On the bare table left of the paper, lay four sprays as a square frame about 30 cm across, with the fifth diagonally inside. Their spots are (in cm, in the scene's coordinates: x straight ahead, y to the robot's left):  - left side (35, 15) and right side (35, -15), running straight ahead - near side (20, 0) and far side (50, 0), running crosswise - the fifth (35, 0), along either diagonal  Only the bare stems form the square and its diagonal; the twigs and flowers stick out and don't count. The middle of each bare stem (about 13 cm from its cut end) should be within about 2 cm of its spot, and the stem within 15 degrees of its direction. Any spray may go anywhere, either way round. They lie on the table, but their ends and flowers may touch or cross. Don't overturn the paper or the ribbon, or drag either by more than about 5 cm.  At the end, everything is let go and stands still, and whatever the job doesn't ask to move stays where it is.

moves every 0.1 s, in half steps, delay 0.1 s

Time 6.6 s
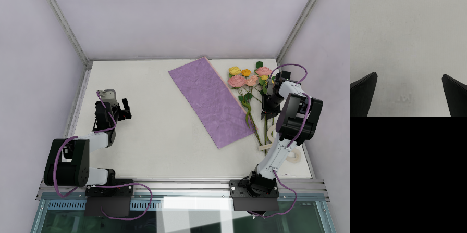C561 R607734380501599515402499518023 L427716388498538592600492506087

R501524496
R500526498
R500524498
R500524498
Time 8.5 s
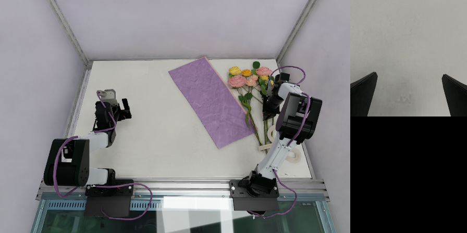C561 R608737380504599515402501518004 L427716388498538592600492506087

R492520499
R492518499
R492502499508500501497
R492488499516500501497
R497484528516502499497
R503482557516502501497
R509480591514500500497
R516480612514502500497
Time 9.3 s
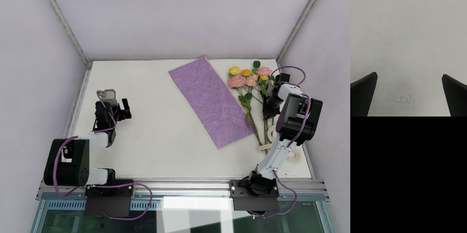C561 R609737382505598519402501518004 L427716388498538592600492506087

R506482584510502502497
R498470573506502503497
R491458567
R489458557
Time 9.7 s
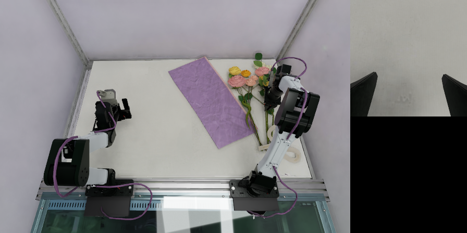C561 R613735397506597523402502518004 L427716388498538592600492506087

R472422534
R455390501499502506497
R430392480497506506497
R413404474501510504497
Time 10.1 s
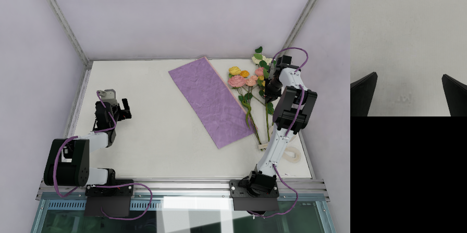C561 R611727402505597523402501518004 L427716388498538592600492506087

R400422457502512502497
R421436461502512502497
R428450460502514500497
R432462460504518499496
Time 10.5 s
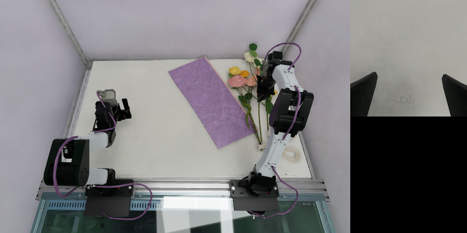C561 R598720398503597522402499519000 L427716388498538592600492506087

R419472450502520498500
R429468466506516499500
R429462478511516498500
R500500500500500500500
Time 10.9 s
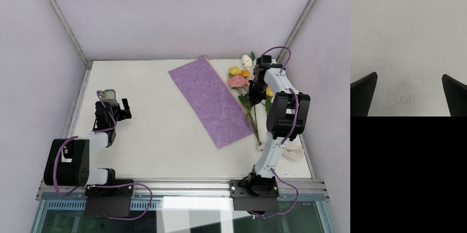C561 R587721390504598518403500524000 L427716388498538592600492506087

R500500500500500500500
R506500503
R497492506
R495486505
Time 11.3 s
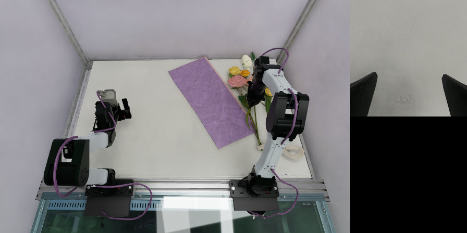C561 R587722390504599516403500525000 L427716388498538592600492506087

R495486505
R517486519504494501514
R541486531504488501512
R556494540504484503527
R559502536502484502516
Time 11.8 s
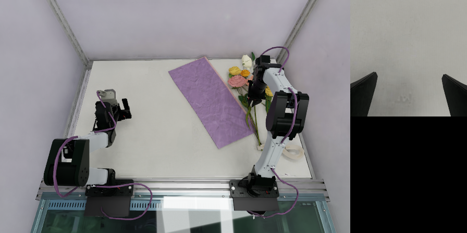C561 R590722392504598517402500522014 L427716388498538592600492506087

R547506524500484502512
R529502519499484504500
R517496517501486504500
R508496513503490505500
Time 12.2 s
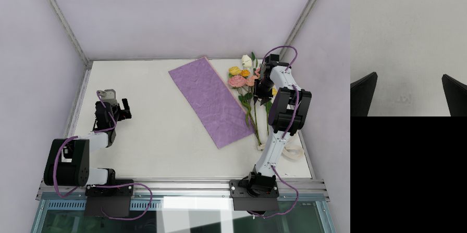C561 R599726396504599516401501517027 L427716388498538592600492506087

R503498509504492503500
R501502506504496503500
R499506508
R499512508
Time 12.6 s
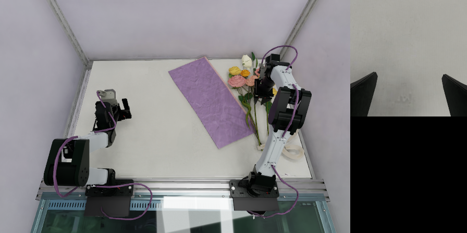C561 R600727397503599517401501514027 L427716388498538592600492506087

R499516506
R499516504
R498510500
R498504500
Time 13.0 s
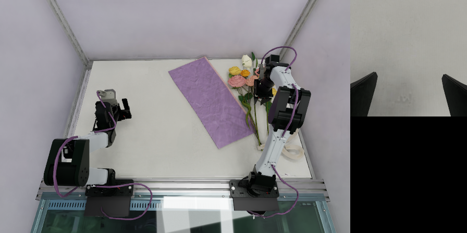C561 R601729398503598517401501513027 L427716388498538592600492506087

R496502499
R496500499
R494500499
R494500499
R494500497
R494500497
R494500497
R494500499
R496498499
R496498499
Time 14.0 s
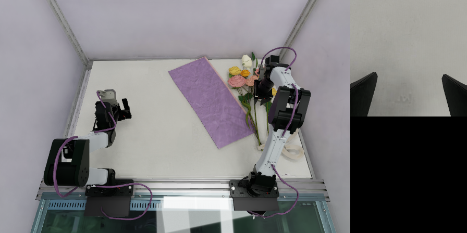C561 R601729398503598517401500513027 L427716388498538592600492506087

R496498499
hold
hold
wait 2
R498496500
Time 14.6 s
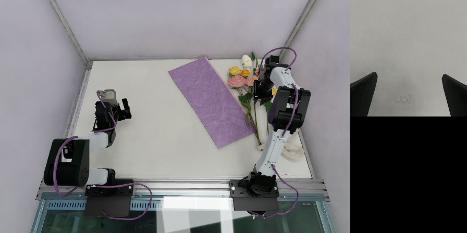C561 R600730398502599517401500513027 L427716388498538592600492506087

R500496500
R500494500
R502494502
R502494502
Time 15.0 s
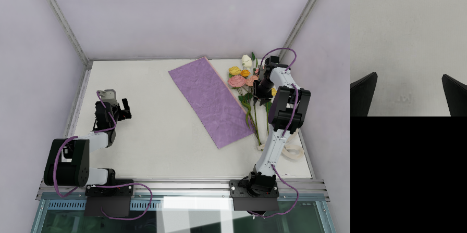C561 R600730398501599517401499513027 L427716388498538592600492506087

R502492502
R502494502
R502492502
R504504501
R506514499498498498500
R509524497
R508532499
R506538499
R504542499
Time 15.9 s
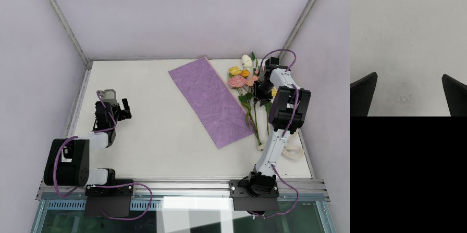C561 R601733397501599517401499513027 L427716388498538592600492506087

R504536501
R504532503
R504530503
R504526501
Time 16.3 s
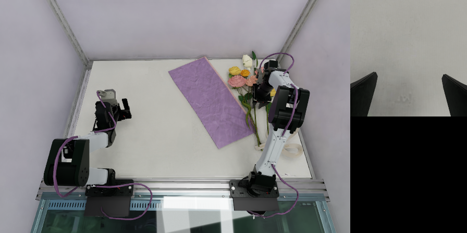C561 R601736397501599517401499512027 L427716388498538592600492506087

R504516503498500498473
R504516503498500498473
R504516501498502498482
R500516500
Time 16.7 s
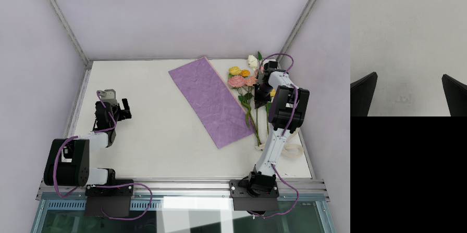C561 R601737397502598517401499512005 L427716388498538592600492506087

R500516500
R500516500
R500512500
R500510500
R500488500500500500496
R496468501502500498496
R491426503508500499496
R487386504512502498496
R464358494515506496496
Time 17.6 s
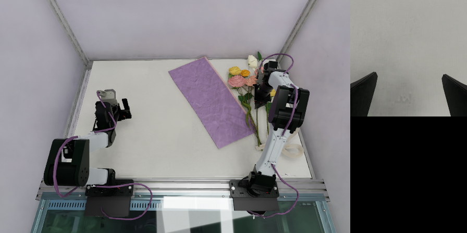C561 R601737397501599516401499512005 L427716388498538592600492506087

R439336488519510495496
R442366493519508495496
R431406478511510498496
R431452464502516498496
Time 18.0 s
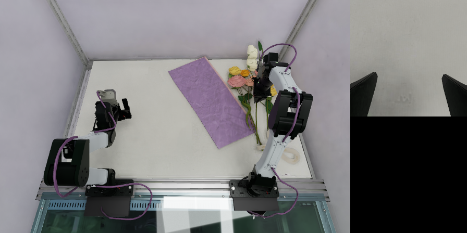C561 R594720396502597524401499513005 L427716388498538592600492506087

R425478449496520497496
R414482441496522497496
R411470449501522496496
R416462456505524497496
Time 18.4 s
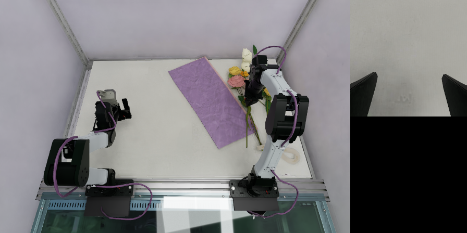C561 R580720388502598520402499518005 L427716388498538592600492506087

R420464456507524497496
R423470453505526497496
R423474451503526496496
R422474455503526496496
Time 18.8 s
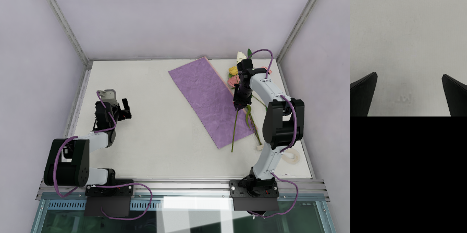C561 R568718383503598520403499524005 L427716388498538592600492506087

R423474453503526496496
R423476449503526494496
R426476447503526494496
R430476448503526494496
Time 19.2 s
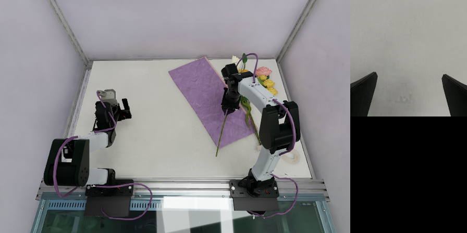C561 R553718376505598519405499531005 L427716388498538592600492506087

R439476453503524496496
R463476466503522496496
R473476469503520494496
R480476472503518494496
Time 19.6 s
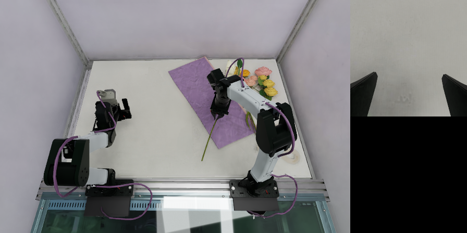C561 R543718371506598517407499538005 L427716388498538592600492506087

R478476472503514494496
R478476474503512494496
R485476479505512495496
R488476484505510495496
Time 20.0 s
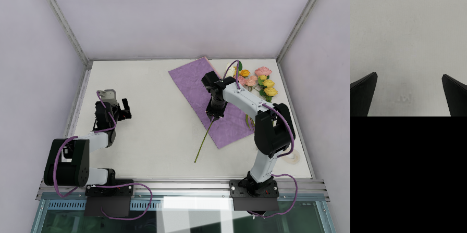C561 R539718368506598517409499541005 L427716388498538592600492506087

R492476487505510495496
R492476487505508495496
R490476486505508495496
R492476487505508495496
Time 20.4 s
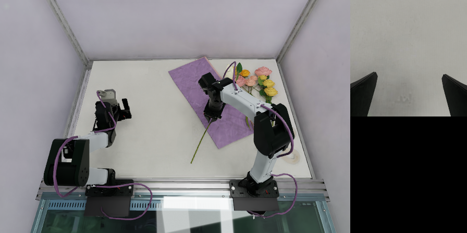C561 R536718367507598516410499543005 L427716388498538592600492506087

R498476489505506495496
R503476494505506493496
R507476495505504493496
R507476497505504493496
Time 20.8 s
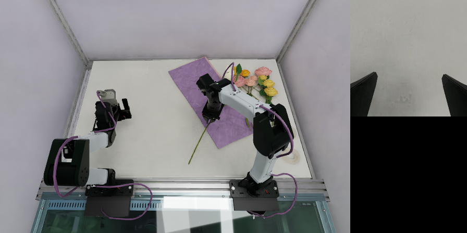C561 R535718366507598516411499545005 L427716388498538592600492506087

R505476497505502495496
R505476497505502495496
R505476497505502495496
R505476497505502495496
R505476497505502495496
R505476497505502495496
R502476498505502495496
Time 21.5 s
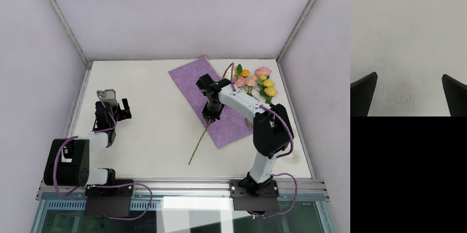C561 R536718365509598515411501545005 L427716388498538592600492506087

R501476504507502497496
R499480506506502499496
R501488506
R501490504
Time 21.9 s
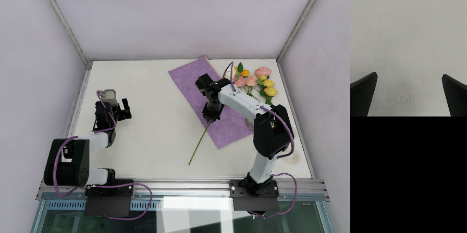C561 R536716365510598516411502546005 L427716388498538592600492506087

R499490504
R499490506
R499490506
R497490506
R497490506
R497490506
R499490506
R497490506
R497492506
R499492504
R499492504
R478498500504508503496
R458504497504516503496
R430512493504526503496
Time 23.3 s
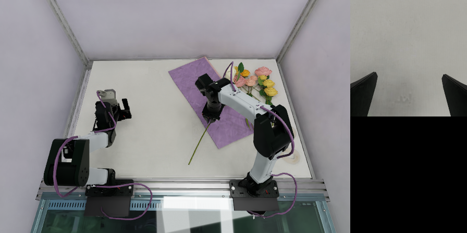C561 R535716364511598517412501547005 L427716388498538592600492506087

R417522488502532502496
R415536488498538500496
R419550487496542497496 L505500497498502500500
R421552487496546497496 L509500493496504499500
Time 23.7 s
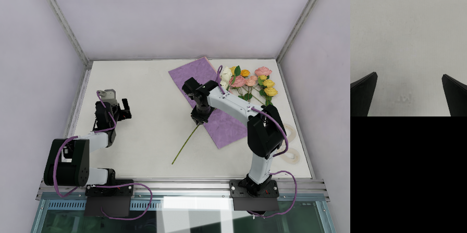C561 R520717362510598518419498558005 L427716388498538592600492506087

R421550487496546497496 L513500492494506501500
R445540491496536497496 L511498492494506501500
R463556494497530495496 L527494486490512500500
R477576494497526495496 L538490478486518502500
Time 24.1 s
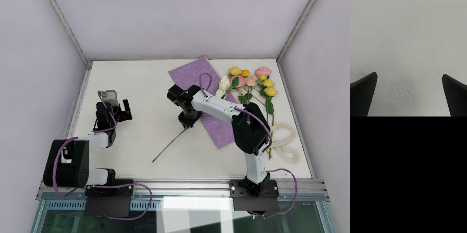C561 R508722360512598516429497570005 L428718386499542591600492505087

R482578497497520495496 L542488481486518502500
R486586498497514495496 L553486472479524503493
R496588497497508495496 L561492463473530506493
R505572497497506495522 L571498451464534508491
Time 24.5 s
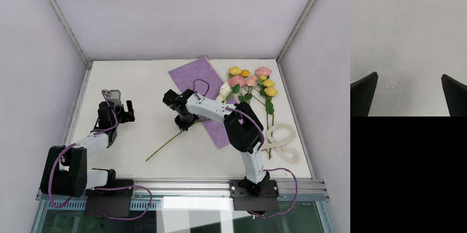C561 R505730360514598515435497576005 L436716382508549587600492496081

R507556497497504495522 L574500443462538510495
R507518497499502496520 L573504437459538514493
R507490497 L570508432457536515500
R517462495497498493500 L563508435459534516494
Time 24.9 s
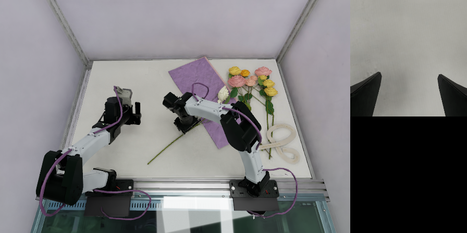C561 R505733360514598515436497577025 L446715377519561577598494481075

R523434496497498495500 L554506440463530514500
R527420498497496495500 L541510448467526515500
R556432503499490496500 L539516448467524515495
R584452508497484495500 L539514450469524517495
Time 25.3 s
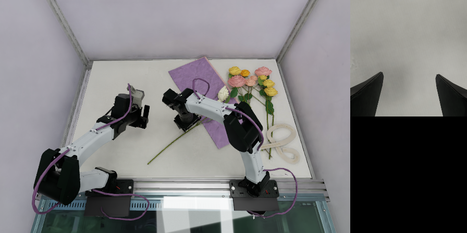C561 R505723360513598515435497576025 L457715369526573563594496466070

R608474510495480495500 L542508452471524516500
R620494510493478493500 L542504454473524516500
R614506509495474493500 L538504456473524518500
R604510511497472495500 L536506455472524520500
